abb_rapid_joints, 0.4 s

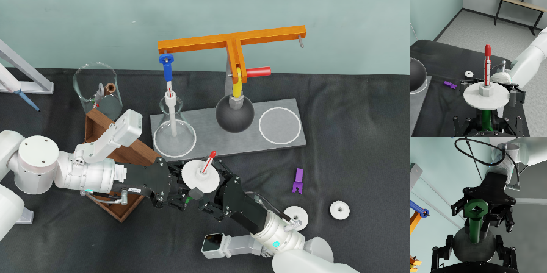R joints 46 27 -90 -66 -73 46 -56, 465 42 249, 34 77 55, -93 18 32, 65. L joints -51 50 61 -81 -59 16 -59, 459 66 227, 6 -94 -33, -97 -14 22, 14. Camera 106 15 1126, 45 3 -89, 7 -100 0
T_ROB_R: MoveAbsJ [46.0,27.0,-89.6,-66.0,-72.8,45.6,-56.3], vmax, fine, tool0;
T_ROB_R: g_MoveTo 65.4;
T_ROB_L: MoveAbsJ [-51.4,49.8,60.9,-81.0,-59.4,16.2,-59.4], vmax, fine, tool0;
T_ROB_L: g_MoveTo 14.2;

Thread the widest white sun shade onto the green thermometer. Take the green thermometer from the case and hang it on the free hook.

T_ROB_R: MoveAbsJ [45.7,26.9,-89.5,-65.5,-72.7,45.7,-56.9], vmax, fine, tool0;
T_ROB_R: g_MoveTo 70.2;
T_ROB_L: g_MoveTo 0.0;
